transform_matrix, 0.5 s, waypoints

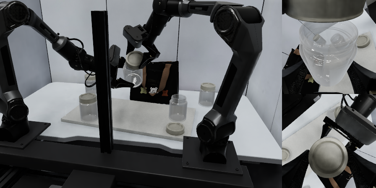R 221 -42 295, 20 46 -87, 54 69 48, 72. L 280 -15 210, 36 -86 -36, -79 -7 -61, 74. Camera -576 -188 487, 92 14 -38, 16 -99 1
right matrix: -0.815 0.545 0.196 0.221 0.568 0.686 0.456 -0.042 0.114 0.483 -0.868 0.295; gripper: 0.072
left matrix: -0.502 -0.788 0.357 0.280 -0.504 -0.069 -0.861 -0.015 0.703 -0.612 -0.362 0.210; gripper: 0.074

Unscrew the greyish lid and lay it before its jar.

right matrix: -0.743 0.634 0.214 0.207 0.649 0.604 0.462 -0.055 0.164 0.483 -0.860 0.291; gripper: 0.059
left matrix: -0.476 -0.801 0.365 0.283 -0.508 -0.089 -0.857 -0.017 0.718 -0.593 -0.364 0.206; gripper: 0.062
